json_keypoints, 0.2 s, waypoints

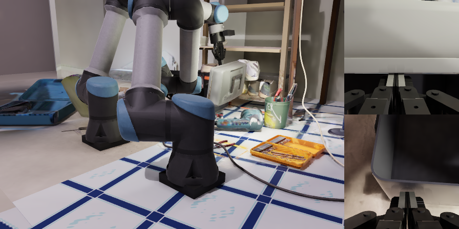R 480 301 81, 63 17 -75, 26 -97 0, 1. L 667 173 274, 4 -20 -98, -98 -21 0, 1. Camera -586 -743 414, 68 69 -26, 71 -70 0
{"right": {"points": [403.5, 281.2, 171.3, 477.0, 311.6, 80.8, 482.5, 291.0, 80.8]}, "left": {"points": [662.0, 196.9, 391.7, 656.4, 171.0, 274.2, 677.0, 175.4, 274.1]}}

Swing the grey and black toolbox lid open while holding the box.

{"right": {"points": [406.5, 280.4, 172.7, 480.8, 310.0, 82.6, 485.9, 290.6, 82.7]}, "left": {"points": [660.2, 197.0, 400.9, 654.4, 171.1, 283.5, 674.4, 175.3, 283.3]}}
